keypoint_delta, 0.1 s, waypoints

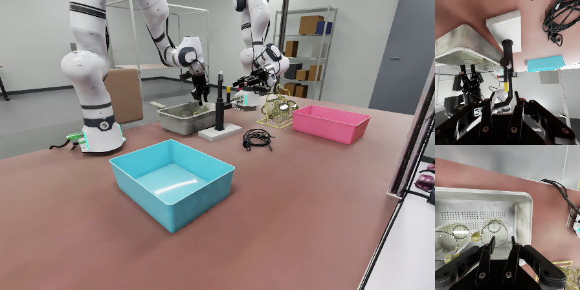R -80 297 1289, 15 97 17, 59 -23 77, 44. L 108 185 1202, -82 27 -50, 51 -3 -86, 46. Camera 429, 0 40 91, 100 -1 0

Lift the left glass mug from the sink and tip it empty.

R507532510496501504501497510 L500500499500500501500499501
